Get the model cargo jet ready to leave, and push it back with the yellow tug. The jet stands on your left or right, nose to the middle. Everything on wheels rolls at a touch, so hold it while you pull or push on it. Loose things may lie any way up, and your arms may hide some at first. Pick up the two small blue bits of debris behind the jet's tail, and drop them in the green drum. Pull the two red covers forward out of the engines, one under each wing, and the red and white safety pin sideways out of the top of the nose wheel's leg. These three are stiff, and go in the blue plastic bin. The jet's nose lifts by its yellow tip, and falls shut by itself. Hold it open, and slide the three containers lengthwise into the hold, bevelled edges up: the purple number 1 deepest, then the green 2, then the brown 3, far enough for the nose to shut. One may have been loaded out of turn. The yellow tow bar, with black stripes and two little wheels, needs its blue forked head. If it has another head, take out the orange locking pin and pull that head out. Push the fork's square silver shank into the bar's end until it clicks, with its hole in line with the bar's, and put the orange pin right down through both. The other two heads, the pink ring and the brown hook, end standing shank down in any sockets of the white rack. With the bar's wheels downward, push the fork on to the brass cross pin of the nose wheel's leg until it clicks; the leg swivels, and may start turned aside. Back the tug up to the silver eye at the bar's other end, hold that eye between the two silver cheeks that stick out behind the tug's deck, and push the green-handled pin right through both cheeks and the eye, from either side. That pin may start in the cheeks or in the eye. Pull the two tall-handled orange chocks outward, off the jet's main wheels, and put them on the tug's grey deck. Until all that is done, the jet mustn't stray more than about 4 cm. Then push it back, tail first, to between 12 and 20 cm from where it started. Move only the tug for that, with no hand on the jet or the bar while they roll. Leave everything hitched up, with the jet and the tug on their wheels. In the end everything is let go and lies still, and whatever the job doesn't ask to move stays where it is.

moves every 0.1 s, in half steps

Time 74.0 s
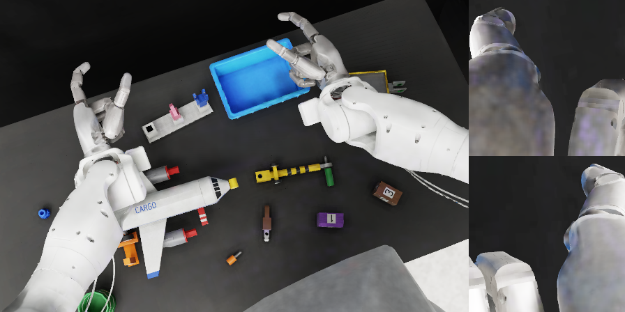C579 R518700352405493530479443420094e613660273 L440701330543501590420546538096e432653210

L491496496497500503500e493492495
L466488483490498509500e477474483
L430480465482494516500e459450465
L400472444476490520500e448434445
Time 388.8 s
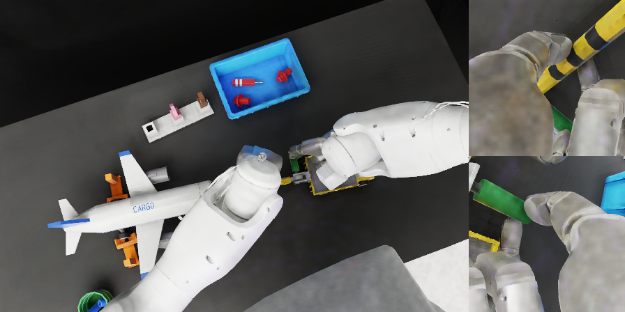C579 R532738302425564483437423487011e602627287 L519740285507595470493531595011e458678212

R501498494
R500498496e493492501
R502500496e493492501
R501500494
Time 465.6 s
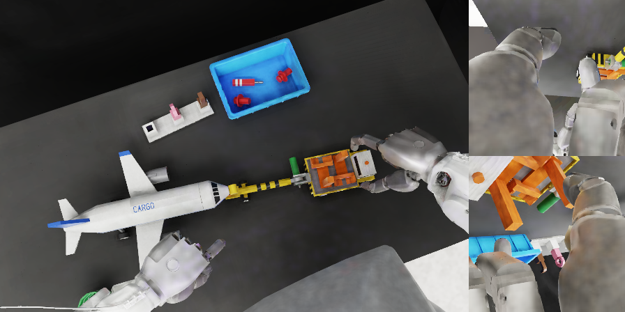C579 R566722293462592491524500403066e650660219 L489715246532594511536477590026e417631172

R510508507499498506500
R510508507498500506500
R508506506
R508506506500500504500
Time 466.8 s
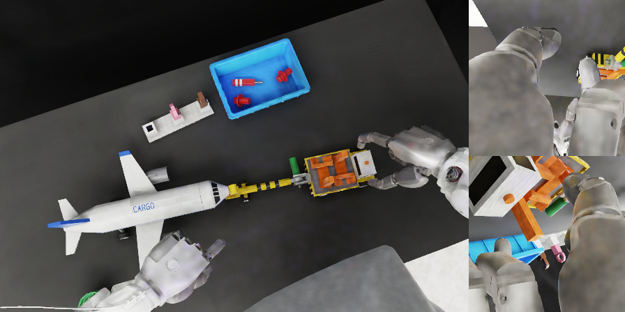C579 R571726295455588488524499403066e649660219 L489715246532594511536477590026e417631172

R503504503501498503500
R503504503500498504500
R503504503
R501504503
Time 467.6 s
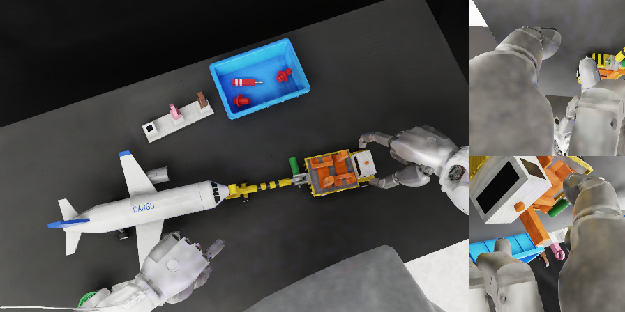C579 R572728296451586487525500403066e649661219 L489715246532594511536477590026e417631172

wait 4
R500504500
R498510499
R498510499
R497508501
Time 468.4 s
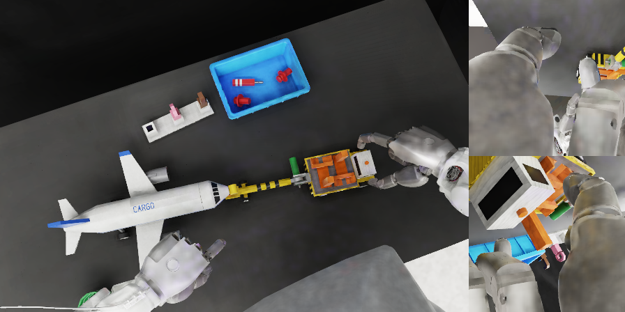C579 R571730296451586487525500403066e648662219 L489715246532594511536477590026e417631172

R497508501
R500508500
R500506500
R500504500
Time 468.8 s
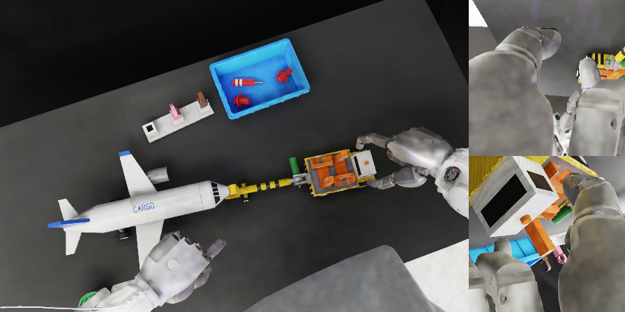C579 R571731296451586487525500403066e648663219 L489715246532594511536477590026e417631172

R498504499500502500496
R497506501
R499508502
R500508500
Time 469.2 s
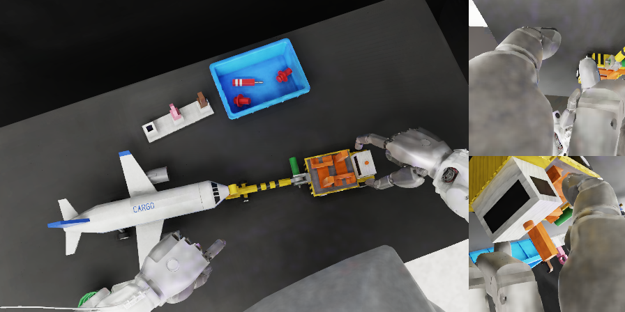C579 R571733296451586488524500403065e647664219 L489715246532594511536477590026e417631172

R498506499
R497506501
R499506502
R500506500
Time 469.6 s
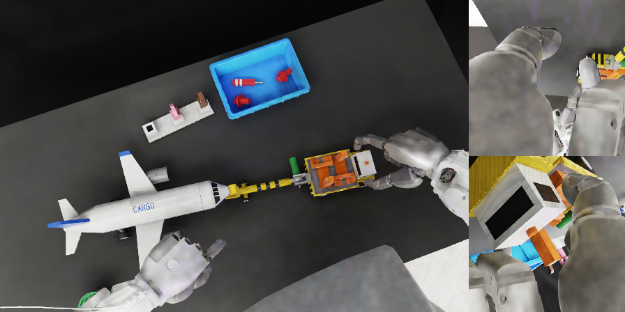C579 R571734296451586488524500403065e647665219 L489715246532594511536477590026e417631172

R500504500501500498495
R500500500500500500495
R500500500498500499492
R500500500498500499492
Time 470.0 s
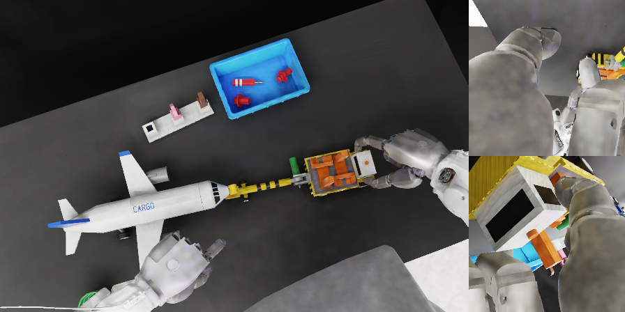C579 R571734296452587487525500403053e647665220 L489715246532594511536477590026e417631172

R500500500500500500492
R500500500500500500492
R500500500500500500492
R500500500500500500495
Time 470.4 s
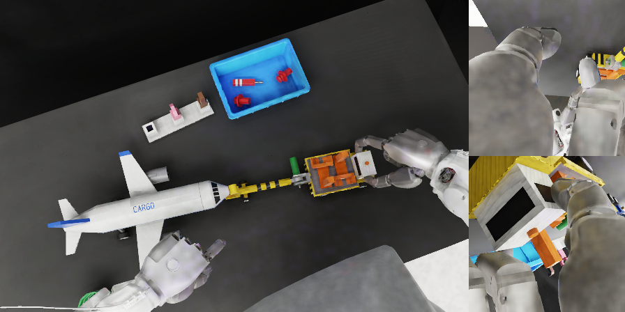C579 R570734296451587487524500403050e647665220 L489715246532594511536477590026e417631172

R500500500500500500495
R500500500500500500506
hold
hold
hold
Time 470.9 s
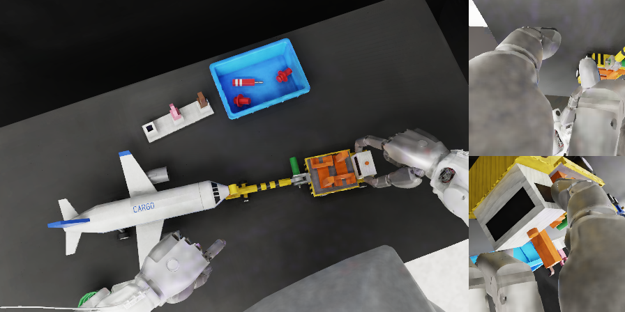C579 R570734296451587487524500403050e646665220 L489715246532594511536477590026e417631172

R492500499
R485500496
R481500494
R480500496
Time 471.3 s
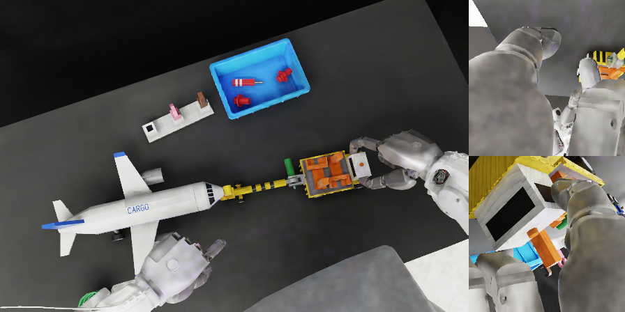C579 R567734295451586487525500403050e646666220 L489715246532594511536477590026e417631172

R478500495
R476500494
R475500493
R474500495
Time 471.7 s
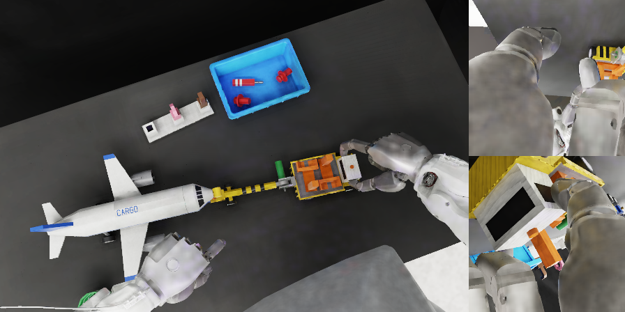C579 R562734294451586487525500403050e644668220 L489715246532594511536477590026e417631172

R486500498
R486500496
R476500494
R482500497
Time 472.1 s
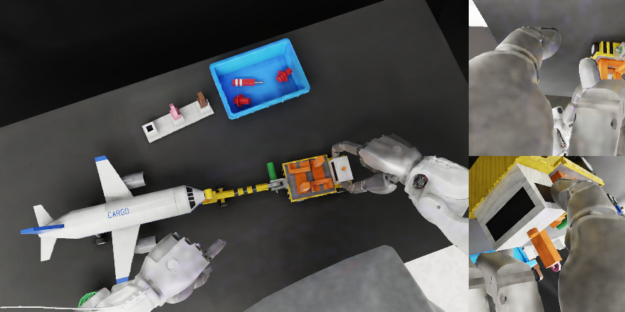C579 R558734293451586487525500403050e642670220 L489715246532594511536477590026e417631172

R484500497
R478500495500502500500
R485500496
R484500497
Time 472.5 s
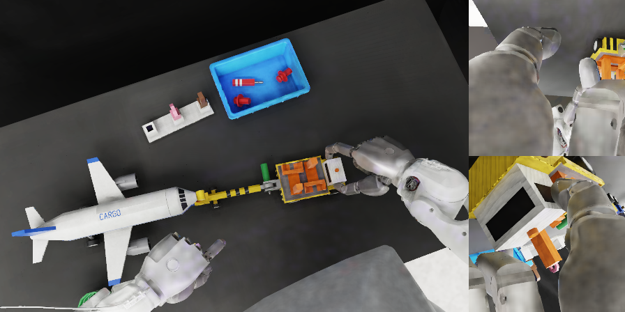C579 R554734292451586488524500403050e641672220 L489715246532594511536477590026e417631172

R476500494
R484500497
R484500497
R476500494
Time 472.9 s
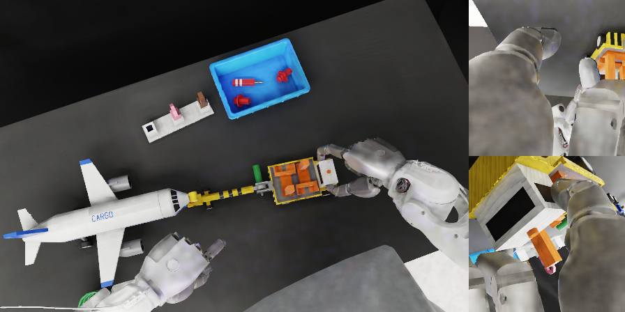C579 R549734291451586488524500403050e639674220 L489715246532594511536477590026e417631172

R485500496
R484500497
R477500497
R486500498
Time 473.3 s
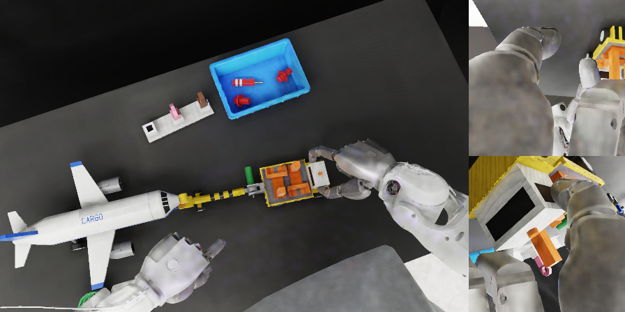C579 R545734290451586488524500403050e637676220 L489715246532594511536477590026e417631172

R488500497e500498511
R483500495e499500513
R486500496
R487500499
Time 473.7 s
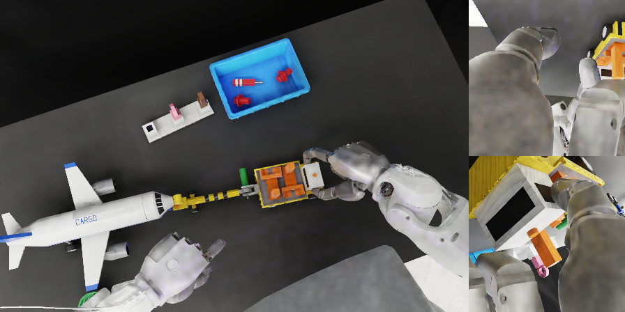C579 R542734289451586488524500403050e636677222 L489715246532594511536477590026e417631172

R486500498
R488500497501502498500
R490500498
R490502498
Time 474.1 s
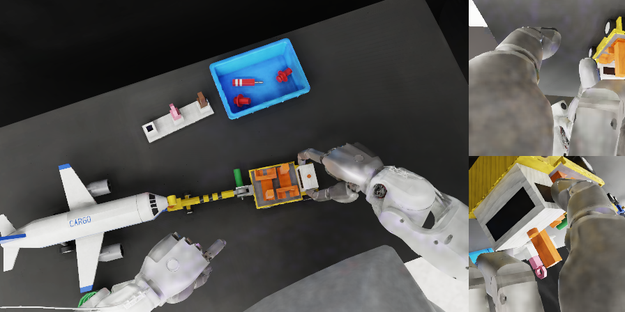C579 R539734289451587488523500403050e635678222 L489715246532594511536477590026e417631172

R492502499e501498513
R494500499e504494515
R496500500
R494502499
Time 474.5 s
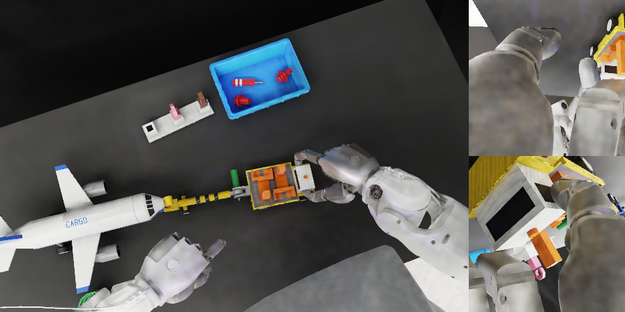C579 R538734288451587488523500403050e635678224 L489715246532594511536477590026e417631172

R494502499
R496500500
R496500500
R494502499
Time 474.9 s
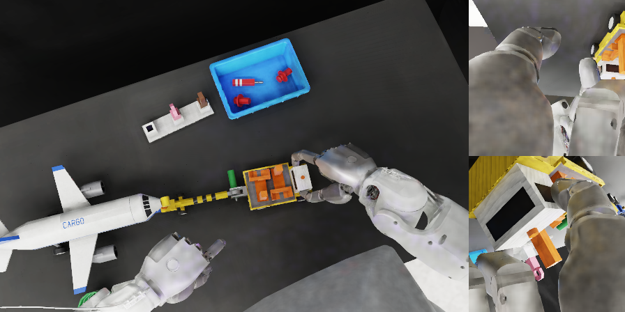C579 R536734288451587488523500403050e634679224 L489715246532594511536477590026e417631172

R494502499
R496500500e504496511
R496500500e503494512
R496500500
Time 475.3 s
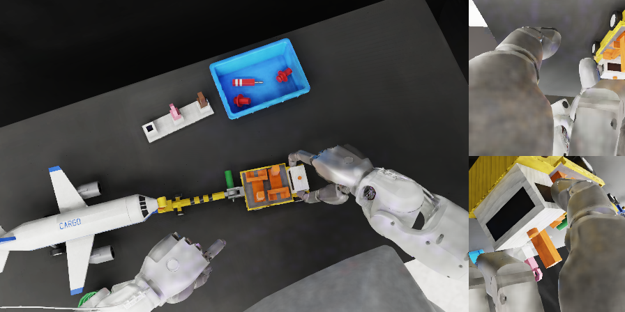C579 R535734288452587488523500403050e634679225 L489715246532594511536477590026e417631172

R496500498
R496502498
R496502500
hold
